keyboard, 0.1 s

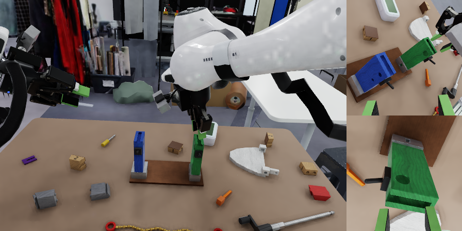R 102 397 619, 17 98 10, -32 -4 95, 38. L -216 272 551, 78 48 40, 62 -66 -42, 60. Camera 593, 3 49 87, 100 -6 0

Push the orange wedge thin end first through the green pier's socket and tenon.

R> s1 i1 e4 L> x1
